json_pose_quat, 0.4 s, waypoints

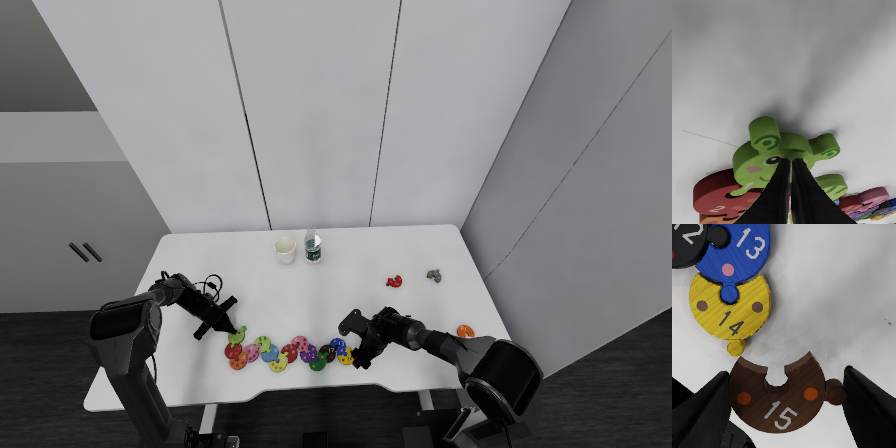R 213 -126 50, 9 11 -99, 70 -71 -1, 60. L 303 268 27, -19 -51 -84, 67 -69 27, 0. Camera -81 -15 880, 69 -4 -72, -5 -100 1
{"right": {"position": [0.213, -0.126, 0.050], "rotation": [0.034, -0.923, -0.377, -0.064], "gripper": 0.060}, "left": {"position": [0.303, 0.268, 0.027], "rotation": [0.217, 0.900, 0.330, -0.184], "gripper": 0.000}}

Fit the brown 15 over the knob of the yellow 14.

{"right": {"position": [0.202, -0.108, 0.050], "rotation": [0.033, -0.931, -0.355, -0.076], "gripper": 0.050}, "left": {"position": [0.301, 0.269, 0.023], "rotation": [0.210, 0.902, 0.329, -0.183]}}
